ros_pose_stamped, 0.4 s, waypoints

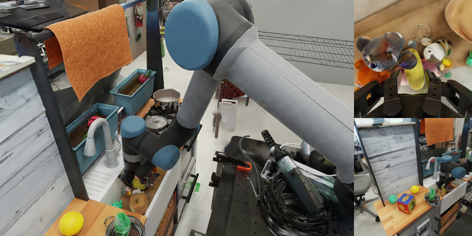R 661 -52 -60, 14 -12 -98, 32 94 -7, 42. Camera 276 515 664, 30 -78 -56, -93 -36 0
pose: {position: {x: 0.6607, y: -0.0524, z: -0.0604}, orientation: {x: 0.160, y: 0.983, z: -0.050, w: 0.080}}
gripper: {position: 0.0421}

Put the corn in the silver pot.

pose: {position: {x: 0.6611, y: -0.0525, z: -0.0622}, orientation: {x: 0.160, y: 0.983, z: -0.050, w: 0.080}}
gripper: {position: 0.0000}
